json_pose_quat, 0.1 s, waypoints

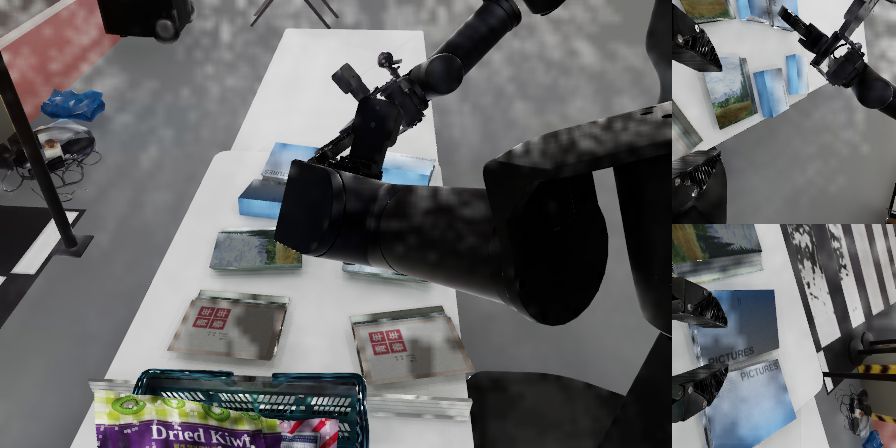R 516 -413 118, 71 -20 -68, -35 -93 -9, 38. L 378 -11 280, -34 -73 -60, -91 42 1, 81. Camera 443 616 764, 2 -78 -63, -100 -3 0
{"right": {"position": [0.516, -0.413, 0.118], "rotation": [0.033, 0.898, -0.180, 0.401], "gripper": 0.038}, "left": {"position": [0.378, -0.011, 0.280], "rotation": [0.378, 0.484, -0.751, 0.240], "gripper": 0.081}}

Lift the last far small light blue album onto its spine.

{"right": {"position": [0.506, -0.426, 0.112], "rotation": [-0.041, 0.736, -0.501, 0.454]}, "left": {"position": [0.377, -0.012, 0.280], "rotation": [0.376, 0.488, -0.750, 0.242]}}
